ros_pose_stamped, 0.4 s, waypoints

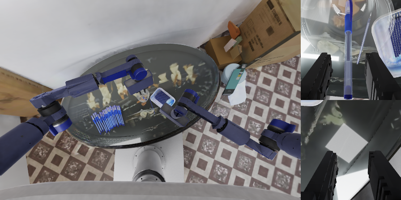R 294 -122 139, 0 0 -100, -59 -81 0, 20. L 443 51 161, -19 -11 -98, 49 -87 0, 22. Base. Head 0 76. Camera 216 0 932, 22 0 -97, 2 -100 0
right_pose: {position: {x: 0.2944, y: -0.1215, z: 0.1394}, orientation: {x: 0.951, y: -0.309, z: 0.003, w: 0.001}}
right_gripper: {position: 0.0199}
left_pose: {position: {x: 0.4433, y: 0.0514, z: 0.1615}, orientation: {x: 0.961, y: 0.252, z: -0.106, w: 0.028}}
left_gripper: {position: 0.0215}
base: {forward: 0.0000, left: 0.0000, turn_left: 0.000}
head: {pan: 0.001, tilt: 1.325}

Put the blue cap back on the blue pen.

right_pose: {position: {x: 0.2940, y: -0.1219, z: 0.1389}, orientation: {x: 0.951, y: -0.310, z: 0.004, w: 0.004}}
right_gripper: {position: 0.0209}
left_pose: {position: {x: 0.4465, y: 0.0523, z: 0.1785}, orientation: {x: 0.961, y: 0.255, z: -0.103, w: 0.025}}
left_gripper: {position: 0.0228}
base: {forward: 0.0000, left: 0.0000, turn_left: -0.001}
head: {pan: 0.000, tilt: 1.321}
